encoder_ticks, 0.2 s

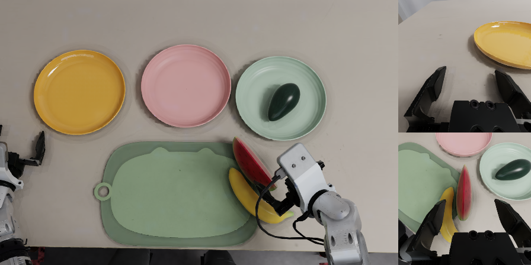R joints 1 -62 -12 -28 46 55 37, 272 -189 99, 57 51 -65, 67 -74 1, 82. L joints -2 33 22 30 -16 -6 -31, 335 337 16, 97 -2 -25, -5 -99 -12, 82. Camera 81 -59 932, 29 2 -96, 7 -100 0
2060,1341,1917,1733,2566,2675,2473,82,2027,2421,2293,2386,1862,1982,1700,82

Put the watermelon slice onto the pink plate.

2057,1346,1920,1730,2568,2682,2465,78,2027,2421,2293,2386,1862,1982,1700,82
